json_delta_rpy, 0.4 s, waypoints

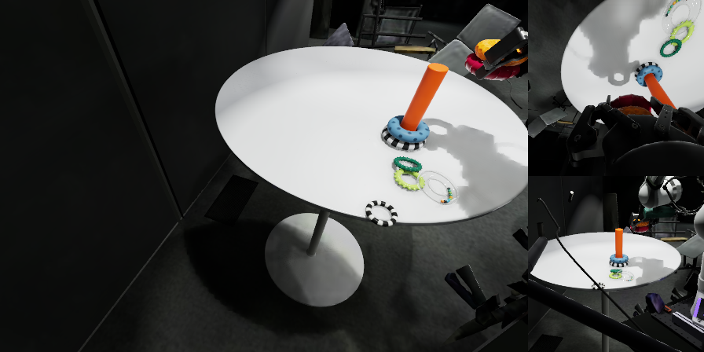R 524 -109 189, 41 -10 -91, 27 96 1, 86. Camera 265 536 423, 62 -29 -73, -42 -91 1

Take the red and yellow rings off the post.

{"arm": {"position": {"x": -9.7, "y": -23.3, "z": -129.4}, "rotation": {"roll": -0.5, "pitch": 0.1, "yaw": -2.1}, "grip": 0.82}}
